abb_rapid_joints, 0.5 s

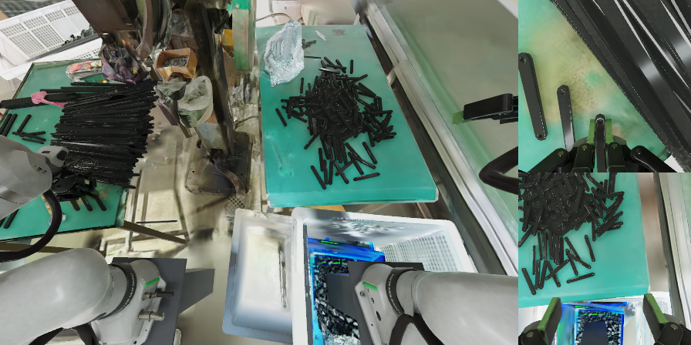R joints -4 -62 -7 -161 -4 126 -5, 346 -447 375, 45 -3 -89, 0 -100 3, 91. L joints 24 6 14 -160 -7 166 2, 290 620 16, 0 -1 -100, 70 -71 1, 12. Camera 67 6 690, 43 0 -90, 1 -100 0
T_ROB_R: MoveAbsJ [-4.1,-61.9,-6.6,-160.7,-4.1,125.7,-5.3], vmax, fine, tool0;
T_ROB_R: g_MoveTo 90.6;
T_ROB_L: MoveAbsJ [24.2,6.3,13.8,-160.4,-6.9,166.4,1.8], vmax, fine, tool0;
T_ROB_L: g_MoveTo 12.3;

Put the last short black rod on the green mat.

T_ROB_R: g_MoveTo 90.7;
T_ROB_L: MoveAbsJ [24.1,5.5,14.2,-160.9,-6.2,166.1,1.4], vmax, fine, tool0;
T_ROB_L: g_MoveTo 25.0;
